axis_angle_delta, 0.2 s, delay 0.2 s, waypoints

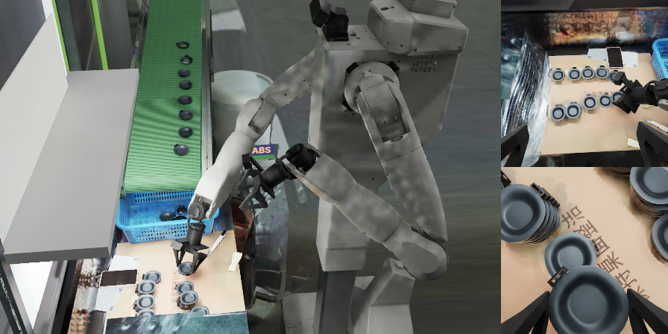R 580 107 66, 28 46 -84, 82 -57 -3, 63. L 383 241 474, 79 1 -61, 1 -100 -1, 89. Base. Head -6 61. Camera 434 1464 1418, -5 -82 -56, -100 6 0

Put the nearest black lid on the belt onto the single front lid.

right position: 0.0 3.2 -1.7; rotation: -0.13 -0.39 0.91 0.8; gripper: 5.7
left position: 0.0 0.0 0.0; rotation: 0.04 -0.99 -0.14 0.7
base: 0.0 0.0 0.0
